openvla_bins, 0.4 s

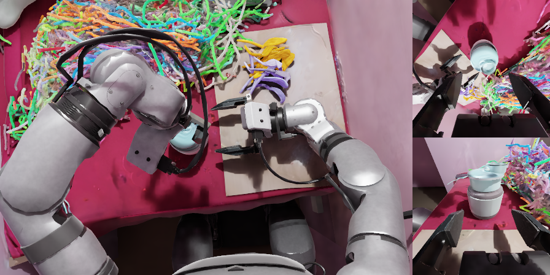R 25 -16 676, -95 14 27, -10 -98 15, 80. L -46 -23 577, 9 13 99, -85 -50 14, 79. Camera 718, -10 -13 -99

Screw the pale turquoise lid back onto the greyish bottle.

done
